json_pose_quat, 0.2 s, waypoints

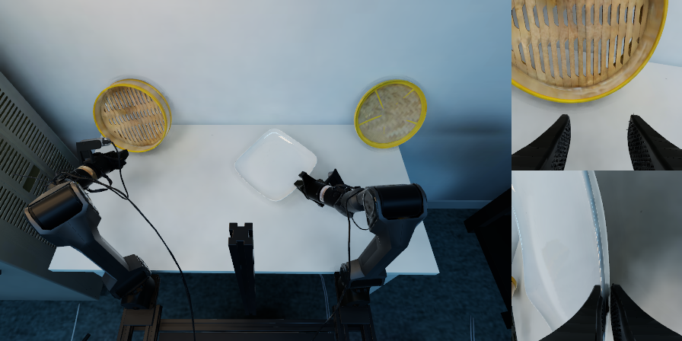R 319 -176 64, 64 48 -60, -35 -51 -78, 6. L 385 413 161, 85 -24 -46, -12 -96 26, 41. Camera -194 -36 920, 55 1 -83, -1 -100 -1
{"right": {"position": [0.319, -0.176, 0.064], "rotation": [0.378, -0.836, 0.318, -0.239], "gripper": 0.006}, "left": {"position": [0.385, 0.413, 0.161], "rotation": [0.147, 0.855, 0.013, 0.497], "gripper": 0.041}}

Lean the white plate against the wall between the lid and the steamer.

{"right": {"position": [0.332, -0.160, 0.090], "rotation": [0.425, -0.830, 0.246, -0.264], "gripper": 0.000}, "left": {"position": [0.370, 0.376, 0.163], "rotation": [0.181, 0.859, 0.000, 0.480], "gripper": 0.042}}
